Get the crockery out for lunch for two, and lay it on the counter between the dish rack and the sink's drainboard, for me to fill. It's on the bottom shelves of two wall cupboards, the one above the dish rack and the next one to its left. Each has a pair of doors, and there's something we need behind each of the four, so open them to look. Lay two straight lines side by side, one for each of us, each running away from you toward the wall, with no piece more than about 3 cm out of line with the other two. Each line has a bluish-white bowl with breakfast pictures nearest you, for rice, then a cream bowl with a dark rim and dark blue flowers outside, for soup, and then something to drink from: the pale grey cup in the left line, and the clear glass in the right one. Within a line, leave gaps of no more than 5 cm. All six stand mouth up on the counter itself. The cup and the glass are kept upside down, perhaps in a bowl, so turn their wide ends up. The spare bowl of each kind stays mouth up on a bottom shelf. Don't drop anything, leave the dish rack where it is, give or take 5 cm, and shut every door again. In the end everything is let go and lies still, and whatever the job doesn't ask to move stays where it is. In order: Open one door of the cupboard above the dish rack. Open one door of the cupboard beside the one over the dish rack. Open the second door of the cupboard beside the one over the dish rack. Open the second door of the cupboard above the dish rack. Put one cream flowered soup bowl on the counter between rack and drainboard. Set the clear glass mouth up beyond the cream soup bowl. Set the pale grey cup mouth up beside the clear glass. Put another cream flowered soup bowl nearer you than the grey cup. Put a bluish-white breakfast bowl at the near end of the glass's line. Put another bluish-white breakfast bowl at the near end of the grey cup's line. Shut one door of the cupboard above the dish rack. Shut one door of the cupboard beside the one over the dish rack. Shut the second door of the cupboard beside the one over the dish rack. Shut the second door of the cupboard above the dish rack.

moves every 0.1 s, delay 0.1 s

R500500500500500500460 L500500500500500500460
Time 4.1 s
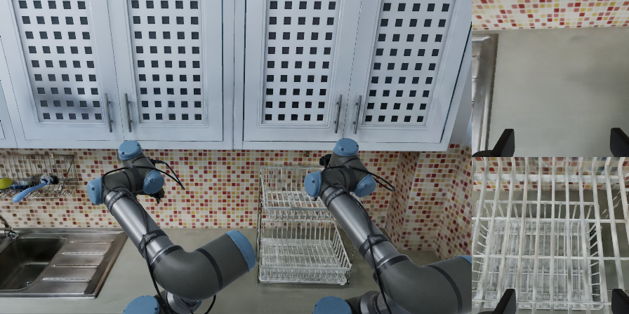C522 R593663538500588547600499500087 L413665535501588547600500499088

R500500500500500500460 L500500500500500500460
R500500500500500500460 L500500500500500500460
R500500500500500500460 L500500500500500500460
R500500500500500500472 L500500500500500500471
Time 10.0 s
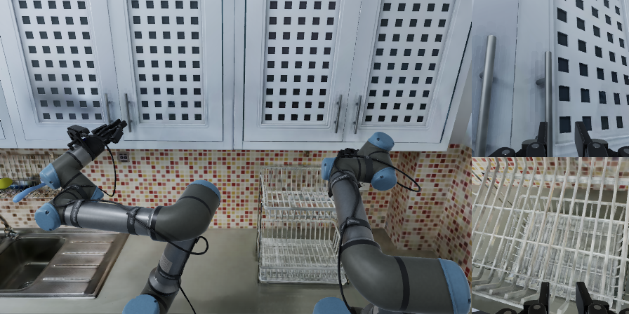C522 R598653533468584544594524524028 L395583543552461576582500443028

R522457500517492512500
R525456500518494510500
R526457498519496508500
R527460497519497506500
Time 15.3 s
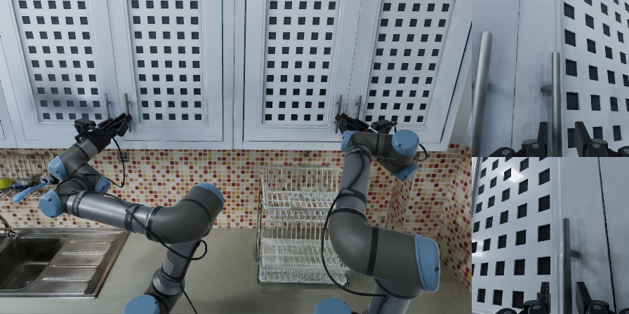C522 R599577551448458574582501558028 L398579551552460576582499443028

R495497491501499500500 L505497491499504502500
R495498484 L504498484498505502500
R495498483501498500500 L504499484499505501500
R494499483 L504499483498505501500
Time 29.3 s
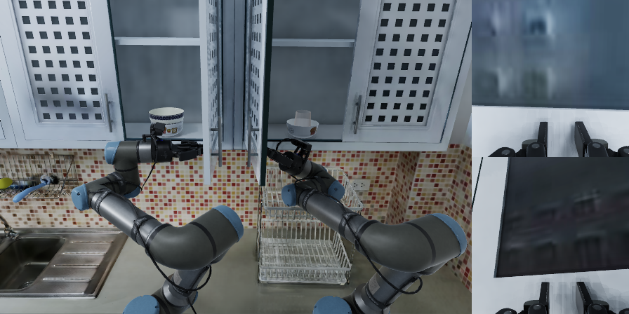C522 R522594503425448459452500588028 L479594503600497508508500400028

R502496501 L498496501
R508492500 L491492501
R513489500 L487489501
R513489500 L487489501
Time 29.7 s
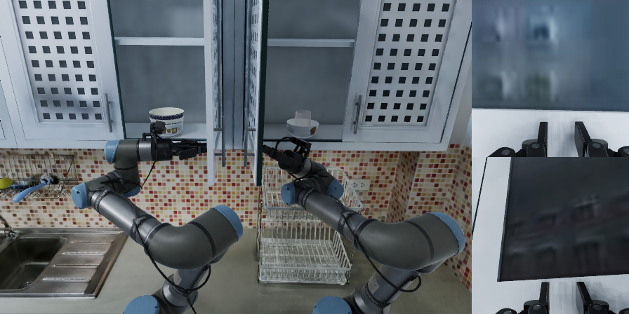C522 R522593503425449458451500587028 L479593504600497508508500400028

R510491500 L490492501
R505495500 L495496500
R501498500
hold
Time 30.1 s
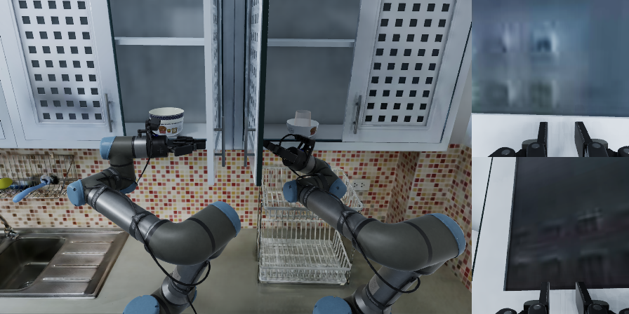C522 R525590504425449458451500587028 L476590504600497508508500400028

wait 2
L493497505500498498500
L473491517501493494500
L444484530502486489500
L415478537504480484500
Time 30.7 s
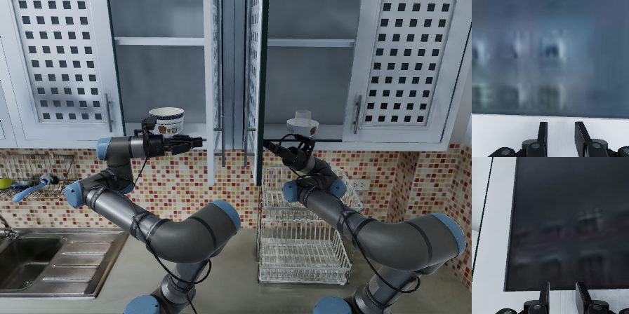C522 R525590504425449458451500587028 L470588507599492513514500401028

L394476534506476481500
L383476524509475480500
L386479511510475482500
L405484500510479486500
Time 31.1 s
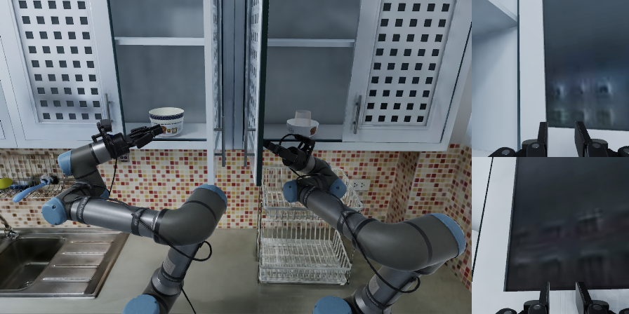C522 R525590504425448458451500587028 L432580516586468539542503409028

L437490495507485491500
L471496496503493496500
L492499499
hold
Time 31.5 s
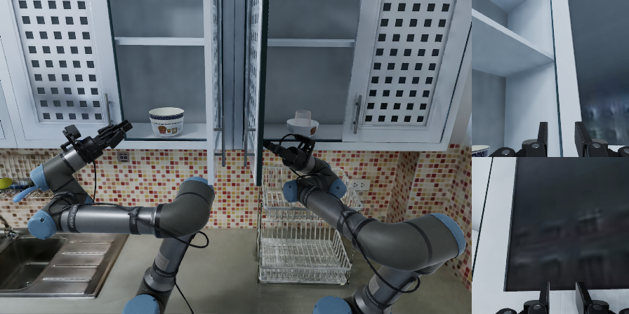C522 R525590504425448458451500587028 L411576515575456550557505418028

hold
hold
L492499505
L470497519499500500500
L443497539497499500500
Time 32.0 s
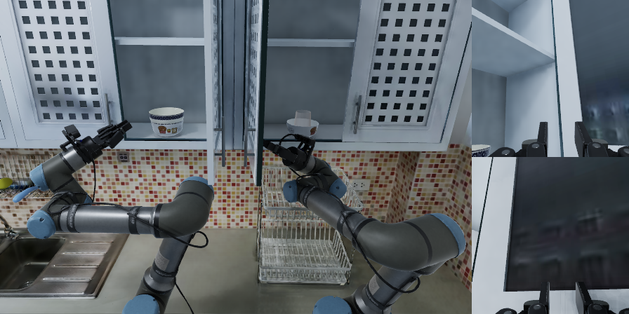C522 R525590504425448458451500587028 L409576516575456550557505418028

L423503559496499501500
L420513570496498501500
L431520568496499502500
L454518549497499501500
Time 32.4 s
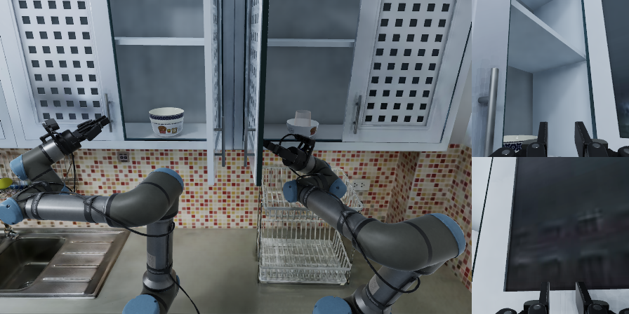C522 R525590504425448458451500587028 L382578535574459553559501419028

L479510524
L495503506
hold
hold
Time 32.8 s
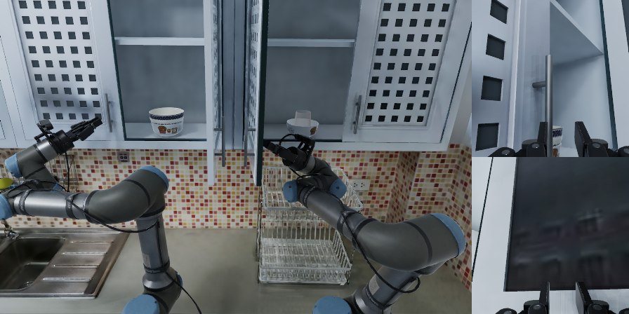C522 R525590504425448458451500587028 L373581544574461554559500419028

hold
R503499503500501500500
R511498512500505501500
R523495524500511501500
R537492535500518501500
R551489543500523501500
R564488546500527502500
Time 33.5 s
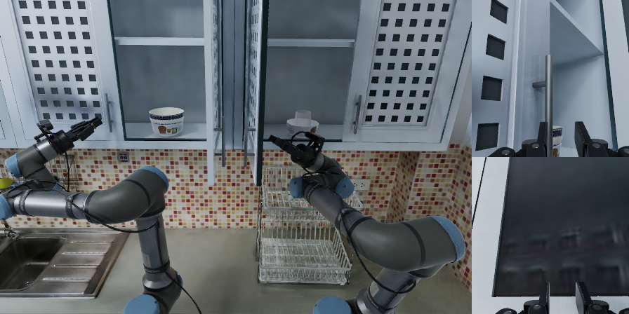C522 R535588513420448471466500594028 L373581544574461554559500419028

R576487545501529502500
R587486540501531502500
R595486533501532502500
R599487523500533502500
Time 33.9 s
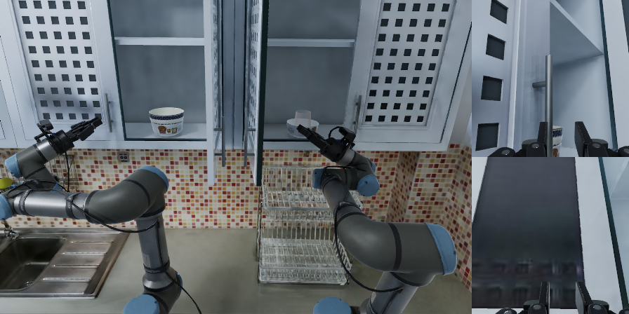C522 R562583530416446501502499600028 L373581544574461554559500419028

R598487513501532501500
R593488503501529501500
R585489496501526501500
R571492491500521501500
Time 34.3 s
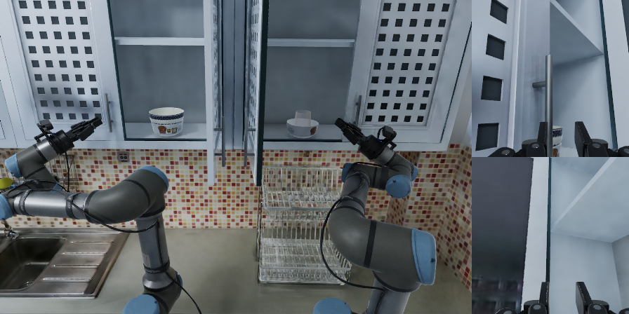C522 R597578536424444533540499591028 L373581544574461554559500419028

R554494490501516501500
R533497493501510500500
R514498497500505500500
R503499499
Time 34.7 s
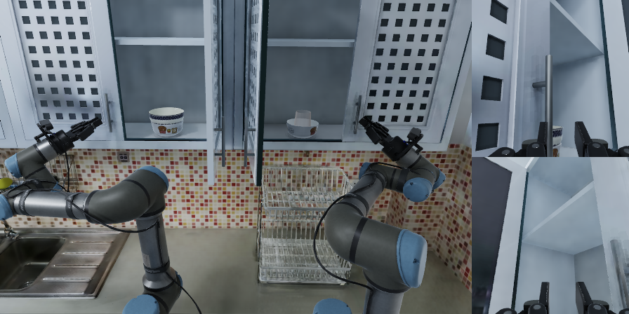C522 R615576534432443546557499582028 L373581544574461554559500419028

hold
hold
hold
R509506513498502498500
R527519536494507494500
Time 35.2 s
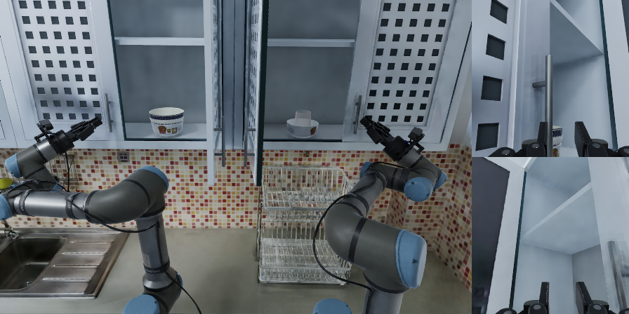C522 R616576534432444547558499582028 L373581544574461554559500419028

R535525545492509493500
R523517529495506495500
R507506509
hold
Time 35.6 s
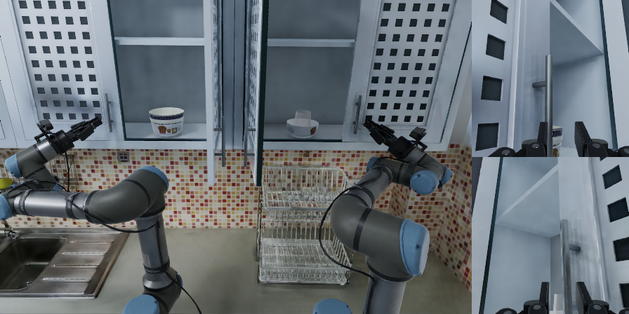C522 R624583546433452556564500577028 L373581544574461554559500419028

hold
hold
R497498504 L504498505
R493495508 L507496509
R490492511 L511495512
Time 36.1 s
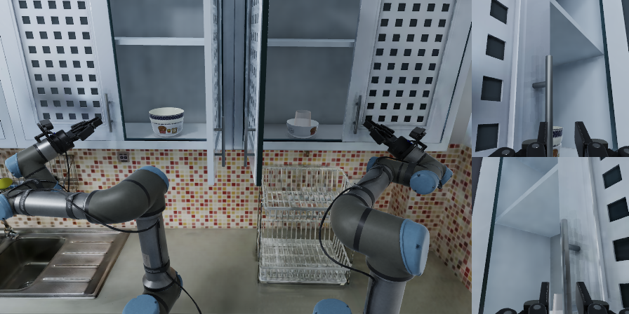C522 R624582547433452556564500577028 L374581545574461554559500419028

R490492510 L510495511
R490492509 L511495510
R489492509 L512494509
R488491509 L513493508
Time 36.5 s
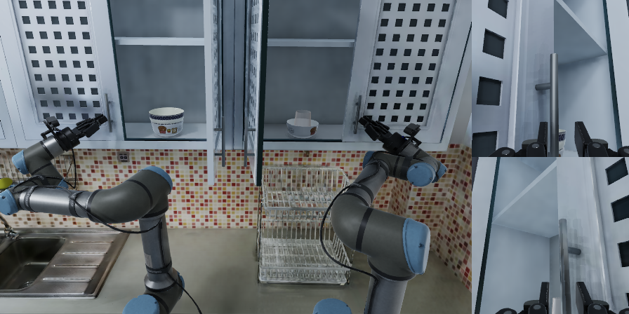C522 R621580551433452556564500577028 L377580549574461554559500419028

R490491508 L512494508
R493494498500499500500 L507496499500501500500
R497497489500498500500 L503498490501503499500
R498499483500497500500 L500499483501504499500
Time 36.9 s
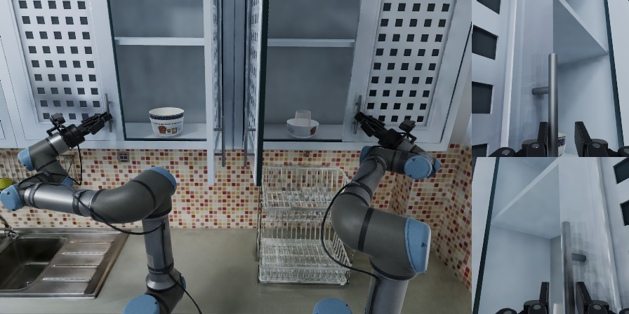C522 R617577552432452556563500577028 L381578550575461554558500419028

R499499483500497500500 L500499483501504499500
R498499483500497500500 L500499484500504499500
R498499485500497500500 L500499486500504499500
R499500485500497500500 L499500486501504499500
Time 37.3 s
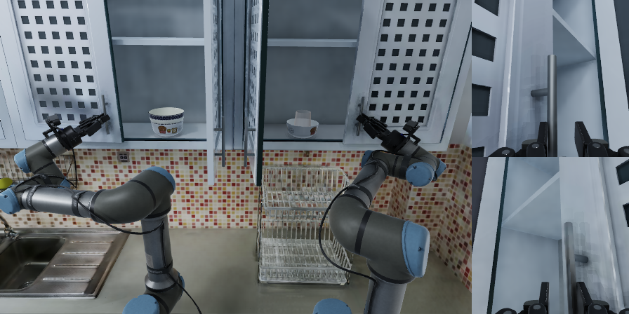C522 R617577546430452553561500580028 L381577544577459549554500416028

R501500485499497500500 L497500485501503499500
R503501483499497500500 L495501484501504499500
R503500483500497499500 L495501484500504499500
R503501483500497499500 L495501484500504499500
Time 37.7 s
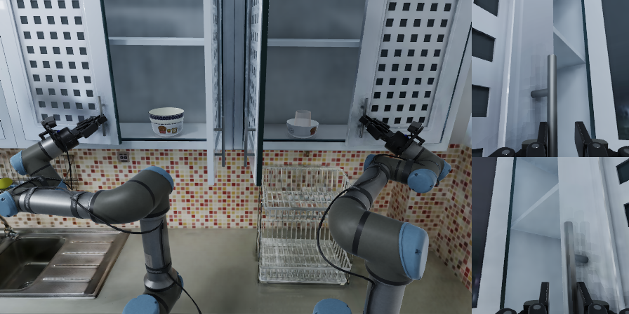C522 R618577540428452551557500582028 L380577539578457545550500413028

R503500485500497500500 L495500484500504499500
R504501485499496500500 L494500485500504499500
R504501485500496500500 L494501485500504499500
R504501484500496500500 L494500485500503500500
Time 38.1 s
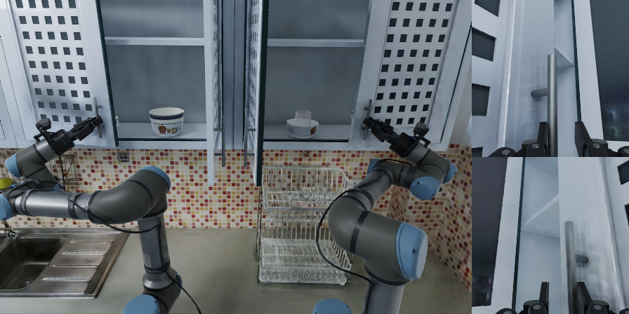C522 R619577534426453547554500584028 L379577533580456541546500411028

R504501484500497500500 L494501484500504500500
R505500484499497500500 L493500485500504500500
R505500485499497500500 L494500485500504500500
R505501485499497500500 L493500486500504500500
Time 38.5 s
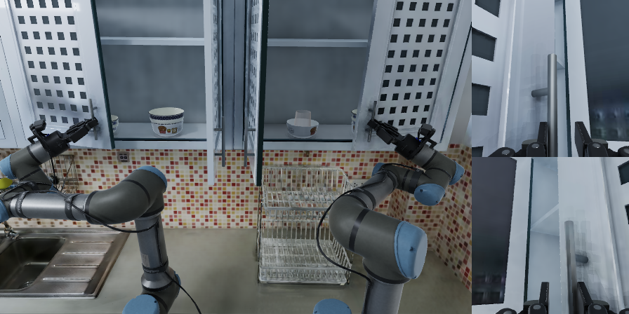C522 R621577529424453544550500586028 L377577527582456537541500409028

R505501485500496500500 L493501485500504500500
R506501484500496500500 L492500485500504500500
R507501485500496500500 L492500485500504500500
R506500485500497500500 L492500486500504500500
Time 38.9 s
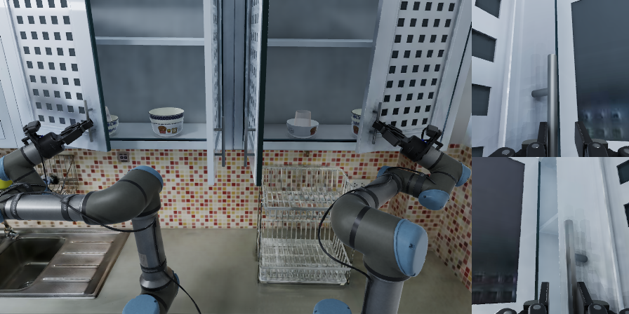C522 R623577523421453541546500589028 L375577521583456533537500407028

R506500485500497500500 L492501486500504500500
R506500485500496500500 L492500486500504500500
R507500485500496499500 L491500486500504500500
R507500485499496499500 L491500486500504500500
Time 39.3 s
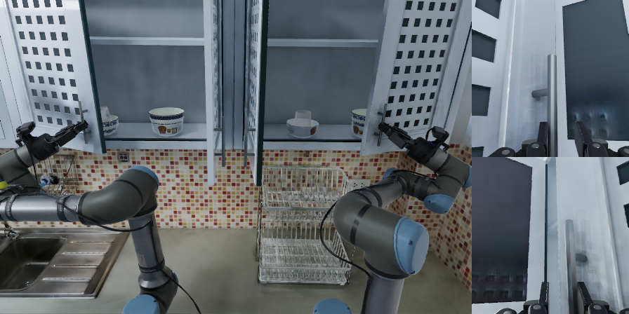C522 R625577518420454537542500591028 L373577516585456529532500405028

R508500485499496500500 L491501486500503500500
R507500485500496500500 L491501486500504500500
R507500485500496500500 L491501486500504500500
R508500485500496500500 L490500486500504500500
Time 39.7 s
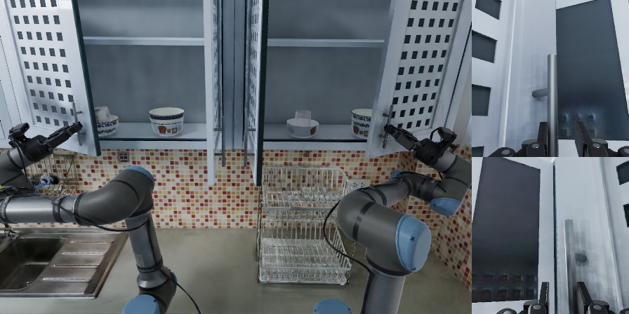C522 R628577512418454533537500593028 L370577511586456525528500404028

R508500485500496500500 L490500487500503500500
R509500486500496500500 L489500487500504501500
R509500486500496500500 L489501487500504501500
R509500486500495500500 L489501487500504500500
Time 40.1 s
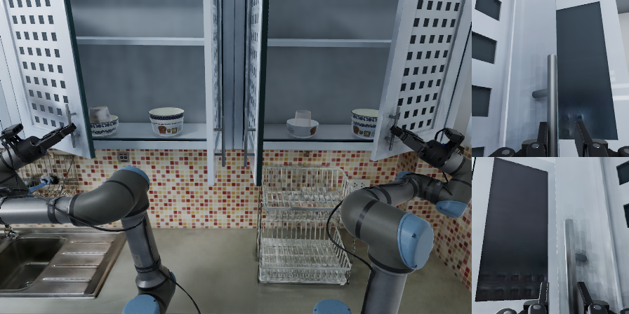C522 R631577507416454529533500594028 L366577506587456520523500403028

R508500486500496500500 L490501487500503500500
R509500486500496500500 L489500488500504500500
R510500486500496500500 L489500487500504500500
R510500486500495500500 L488500488500504499500
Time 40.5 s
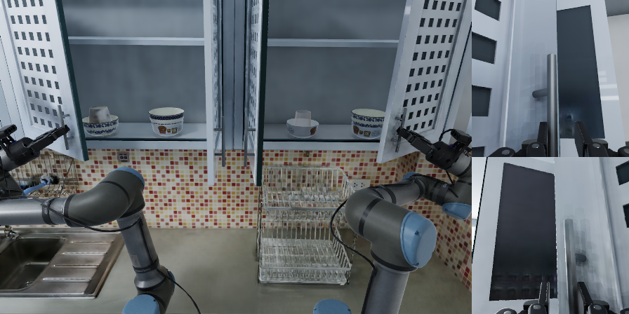C522 R635578502415454525528500596028 L363577501588456516518501402028

R510500487500495500500 L488500488499503499500
R510500487500495501500 L488500488500503500500
R510500487500495501500 L488500488500504500500
R510500487500495501500 L488501488500504500500
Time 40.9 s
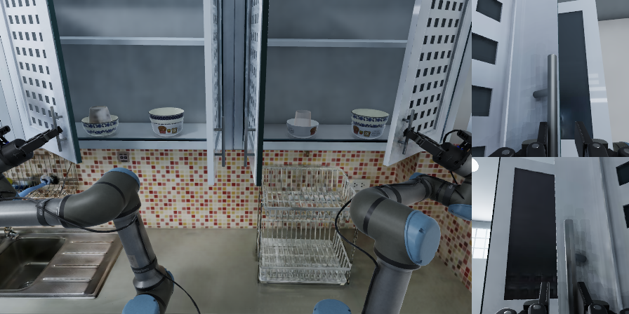C522 R639578498413454519522500598028 L359577496589455513514500401028

R511500488500495500500 L487501489500504499500
R511500488500494500500 L487500489500503499500
R511500488500494501500 L486500489500503499500
R511500487500495501500 L487500489499503499500
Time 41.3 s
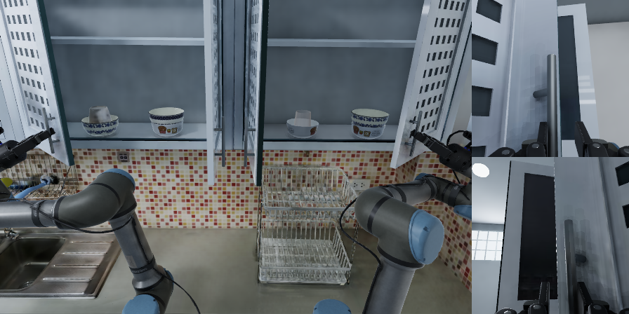C522 R643578494413453513515500599028 L355577492589454508510500400028

R511500487501495501500 L487501489500504499500
R512500488501495500500 L487500490500504499500
R512500488500494501500 L486500489500504500500
R512500489500495501500 L487500490500503500500
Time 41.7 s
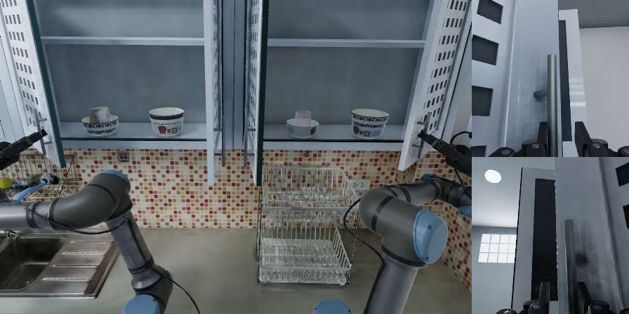C522 R647578489412452507508500600028 L351577488588453504505500400028

R511501490500495501500 L488500491500503499500
R506500494500497500500 L492501495
R507502497 L492502498
R507504499 L491504500
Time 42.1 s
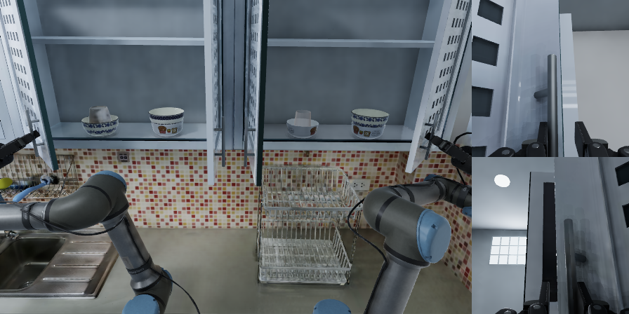C522 R650578486413452503503500600028 L347577485588453502502500400028

R509505499 L490505500
R508505499 L491505500
R508504500 L492505500
R507504500 L493505500
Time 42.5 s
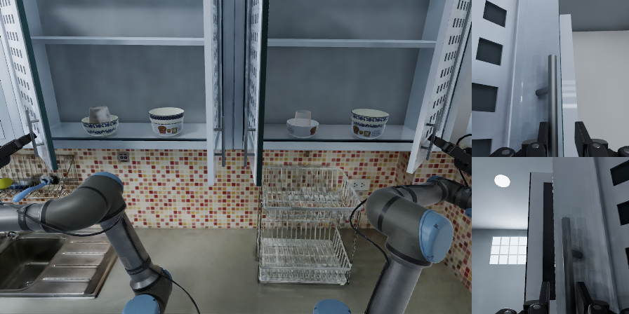C522 R653579486412452503503500600028 L344578485588453502502500400028

R505502500 L495503500
R506496499 L493497501
R508490499 L491491501
R510487499 L489487501
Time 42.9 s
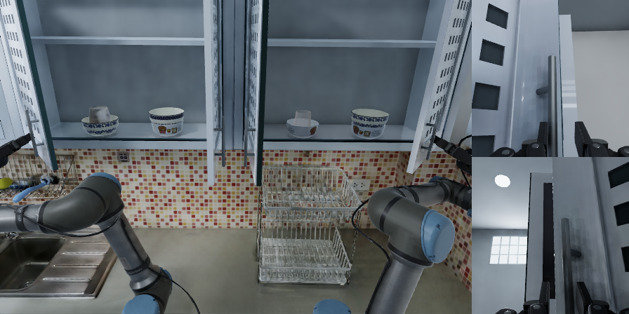C522 R655579486412452503503500600028 L342578485588453502502500400028

R508489500 L491489500
R505494500 L495494500
R502498500 L498499500
hold
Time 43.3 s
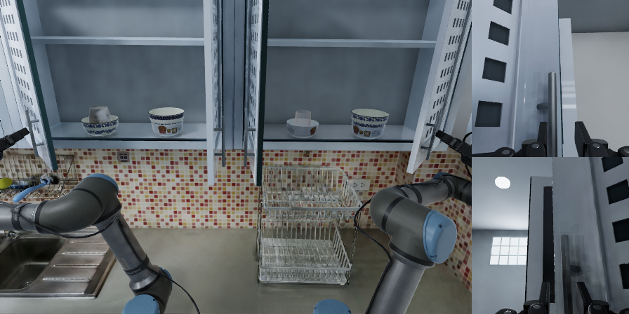C522 R658576486412452503503500600028 L340575484588453502502500400028

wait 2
R504508503499502501500
R513528512495508504500
R524558522490516507500
R532586528485523510500
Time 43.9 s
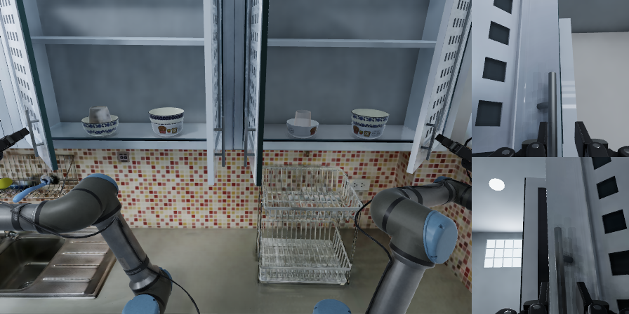C522 R661582489414450510509504600028 L340575484588453502502500400028

R534607526482527511500
R531619521479528512500
R524621513479527512500
R515611506480523511500
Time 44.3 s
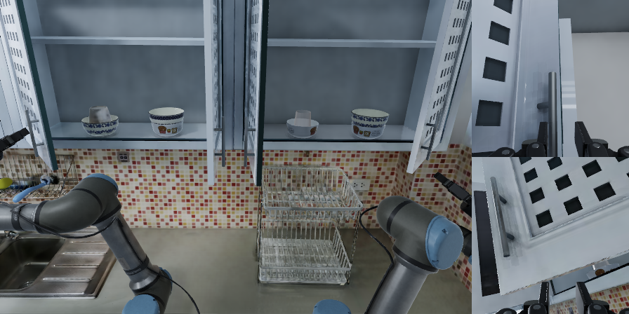C522 R672620498431446549538530587028 L340575484588453502502500400028

R507590501484518509500
R502558499489511506500
R500526499495505503500
R499506500
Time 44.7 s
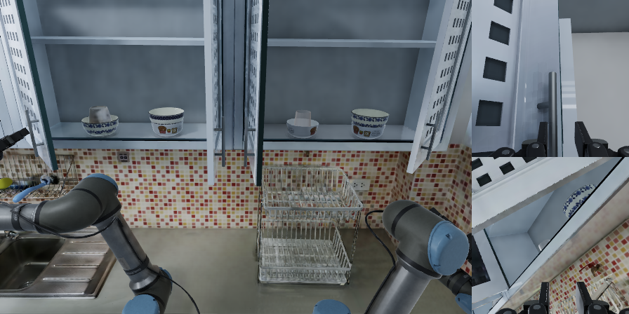C522 R674650499448452571550550570028 L340575484588453502502500400028

hold
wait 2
R496498505499500498500
R484495518498498495500
R465490536495496491500
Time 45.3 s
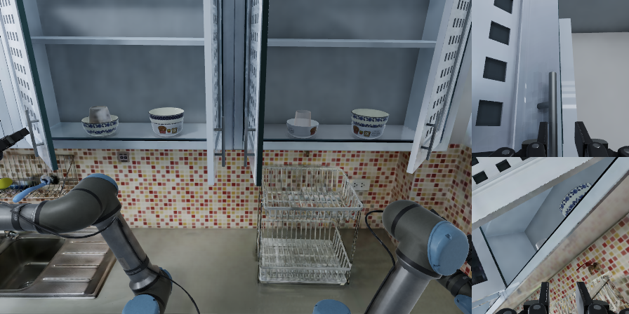C522 R673651500448453572551551569028 L340575484588453502502500400028

R444485552493494486500
R426482561492493482500
R410481563493493478500
R397481558494493476500
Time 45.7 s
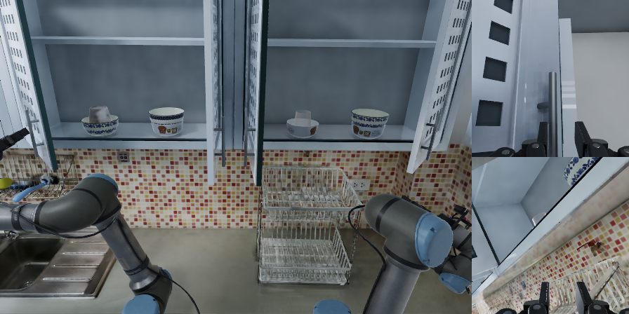C522 R652645517436470571555546570028 L340575484588453502502500400028

R388481548497493473500
R385481535500494473500
R387481521504495473500
R393480506507496474500
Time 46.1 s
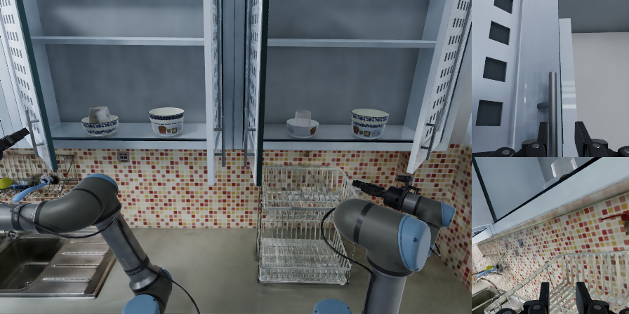C522 R611638532424495565562528574028 L340575484588453502502500400028

R403479493511497477500
R414479481513498480500
R429479473515499485500
R443480469514499488500
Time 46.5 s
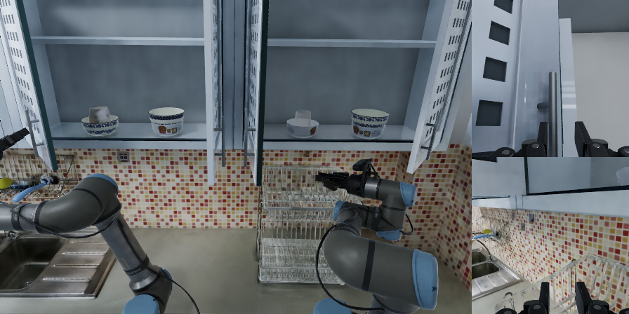C522 R576631528423507563563499578028 L340575484588453502502500400028

R457481469514499491500
R469484472512500494500
R480488478509500497500
R489493486506500499500
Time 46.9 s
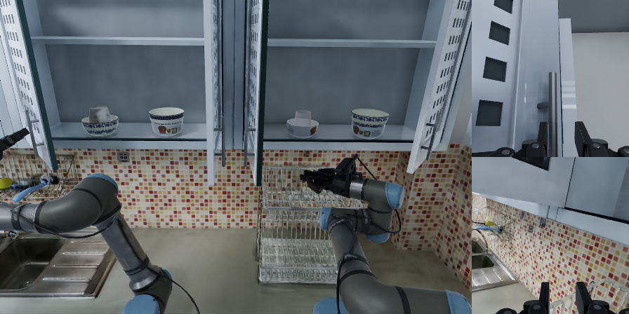C522 R561624517423504564562479576028 L340575484588453502502500400028

R496497494
hold
hold
hold
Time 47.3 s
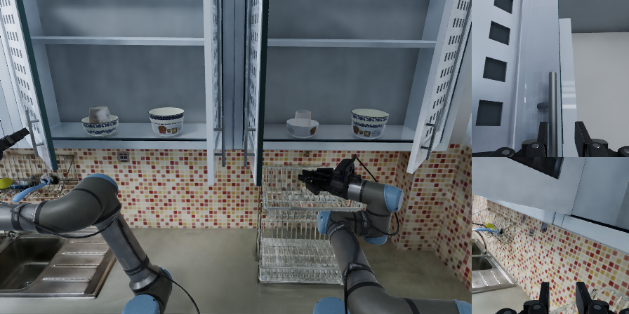C522 R560623514423502564561476575028 L340575484588453502502500400028

hold
R501498503
R505491511498502500500
R511481523496505500500
R518472536494509499500
R524465547493511499500
R530460555492513499500
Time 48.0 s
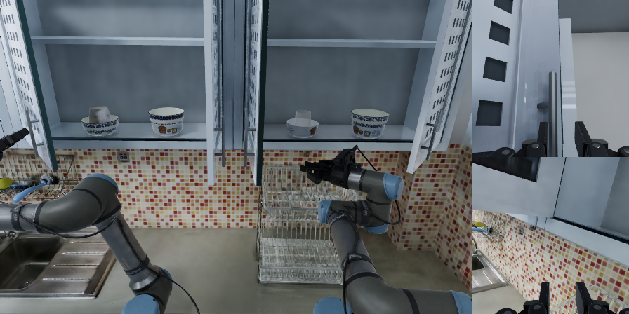C522 R564616523428506569567480572028 L340575484588453502502500400028

R536458560491515499500
R541457563489517498500
R546457565488518497500
R550459564487518497500
